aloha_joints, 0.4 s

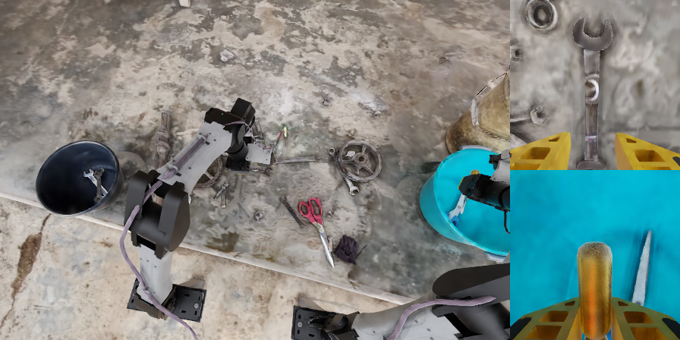R joints -42 126 113 -51 -15 -28, 424 -557 125, 50 -10 -86, -19 -98 0, 15. L joints -16 128 105 -63 13 72, 421 73 50, 1 -23 -97, -100 -3 0, 29. Camera 147 1 753, 34 6 -94, 16 -99 0
[-0.277, 2.233, 1.835, -1.106, 0.225, 1.253, 0.30, -0.740, 2.200, 1.977, -0.886, -0.253, -0.481, 0.16]

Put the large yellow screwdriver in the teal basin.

[-0.283, 2.230, 1.817, -1.096, 0.240, 1.257, 0.32, -0.753, 2.181, 1.787, -0.704, -0.261, -0.461, 0.00]
